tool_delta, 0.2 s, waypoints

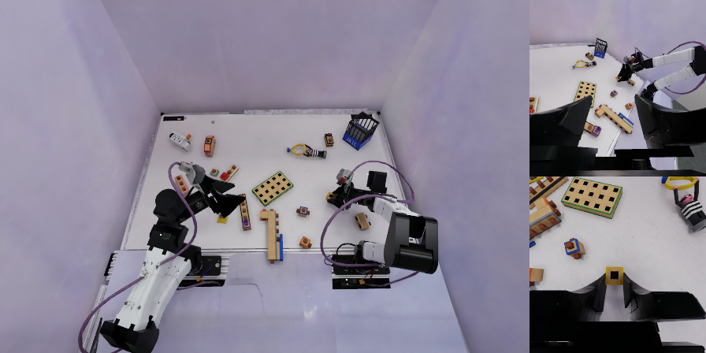R 255 903 434, -75 49 45, 54 7 84, 31. L -105 675 348, 84 -3 55, 49 -43 -76, 82. Camera 953, -2 86 51, 100 2 0

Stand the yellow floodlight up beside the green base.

R503500513503514491469 L500500500
